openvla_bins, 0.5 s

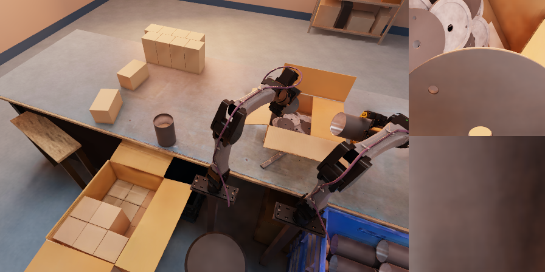R 611 -26 928, -10 -20 97, -26 95 17, 93. L 383 -149 1079, 53 13 84, 59 -76 -26, 88. Camera 975, 0 -64 -77

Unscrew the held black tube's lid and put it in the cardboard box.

159 170 102 106 152 140 163 156 136 161 134 117 172 202
